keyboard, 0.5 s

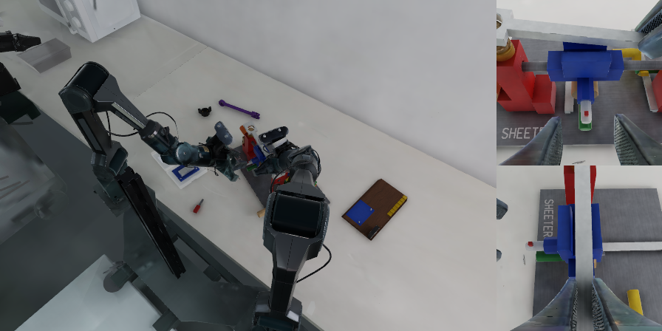R 69 781 579, -28 77 58, 89 -2 46, 12. L -28 793 593, 70 61 37, 49 -2 -87, 39. Camera 907, 0 81 58, 100 0 0

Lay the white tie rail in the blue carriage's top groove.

R> a1 r3 w3 i1 j2 x12 L> d22 f26 w8 i4 e1 l8
